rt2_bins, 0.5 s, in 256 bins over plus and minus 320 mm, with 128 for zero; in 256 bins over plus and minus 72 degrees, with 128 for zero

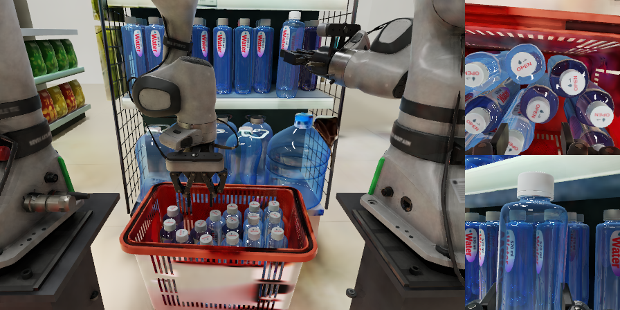R 461 -193 680, 85 52 11, 52 -85 -1, 58. L 224 61 328, 1 1 -100, 0 100 1, 53. Camera -424 -1 735, 92 -3 -39, -3 -100 1

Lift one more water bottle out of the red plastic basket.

0 128 128 128 128 128 128 204 128 128 128 128 128 128 104
